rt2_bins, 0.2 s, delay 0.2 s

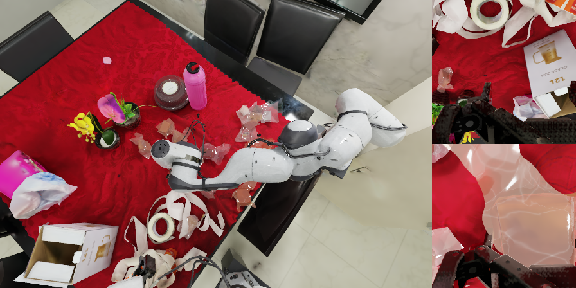R 534 145 17, 0 0 -100, -34 94 0, 88. L 347 463 387, 45 1 -89, -2 100 0, 87. Camera 255 200 1022, 19 -26 -95, -80 -60 0

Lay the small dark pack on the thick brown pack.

0 126 123 156 128 128 128 64 128 128 128 128 128 128 1
